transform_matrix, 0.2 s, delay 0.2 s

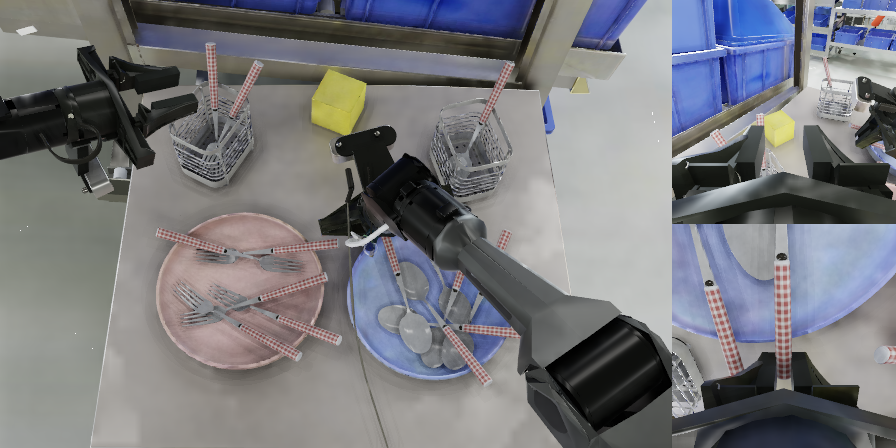R 410 -73 49, 36 1 -93, -27 96 -9, 11. L 474 167 219, 49 -82 -29, -85 -52 2, 32. Camera -2 8 860, 44 -3 -90, 1 -100 3
right matrix: -0.892 -0.267 0.364 0.410 -0.283 0.959 0.011 -0.073 -0.352 -0.093 -0.931 0.049; gripper: 0.011
left matrix: 0.162 -0.855 0.493 0.474 -0.235 -0.519 -0.822 0.167 0.958 0.017 -0.285 0.219; gripper: 0.032

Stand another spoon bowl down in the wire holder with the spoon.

right matrix: -0.841 -0.256 0.476 0.411 -0.267 0.963 0.045 -0.073 -0.470 -0.089 -0.878 0.098; gripper: 0.000
left matrix: 0.148 -0.949 0.279 0.420 -0.419 -0.315 -0.851 0.112 0.896 0.009 -0.445 0.198; gripper: 0.022
